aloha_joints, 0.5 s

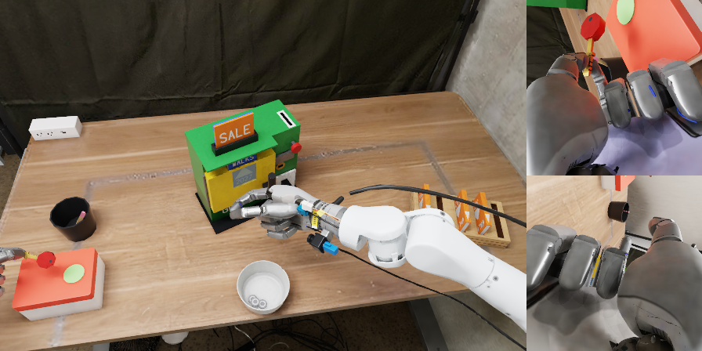R joints -40 -45 -34 -132 58 -43 -16, 464 70 242, -12 98 -18, -73 4 68, 30, tips -64 -140 230, -60 -179 231, -30 -142 132, -9 -145 129, 10 -152 121. L joints 73 60 -25 -78 -42 30 -39, 499 499 168, 25 -95 -19, 50 30 -81, 2, tips -49 167 210, -49 177 211, -24 157 120, -4 160 116, 15 165 107. Camera 35 94 876, 62 -11 -77, -18 -98 0
[1.268, 1.045, -0.435, -1.356, -0.732, 0.523, -0.678, 0.02, -0.049, 0.167, 0.210, -0.049, 0.177, 0.211, -0.024, 0.157, 0.120, -0.004, 0.160, 0.116, 0.015, 0.165, 0.107, -0.700, -0.787, -0.588, -2.309, 1.005, -0.747, -0.279, 0.32, -0.064, -0.140, 0.230, -0.060, -0.179, 0.231, -0.030, -0.142, 0.132, -0.009, -0.145, 0.129, 0.010, -0.152, 0.121]

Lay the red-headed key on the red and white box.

[1.253, 1.029, -0.414, -1.266, -0.711, 0.459, -0.710, 0.00, -0.049, 0.166, 0.210, -0.049, 0.177, 0.211, -0.024, 0.157, 0.120, -0.004, 0.160, 0.116, 0.015, 0.166, 0.107, -0.700, -0.787, -0.588, -2.309, 1.005, -0.747, -0.279, 0.34, -0.064, -0.140, 0.230, -0.059, -0.179, 0.231, -0.030, -0.142, 0.132, -0.009, -0.145, 0.129, 0.010, -0.152, 0.121]
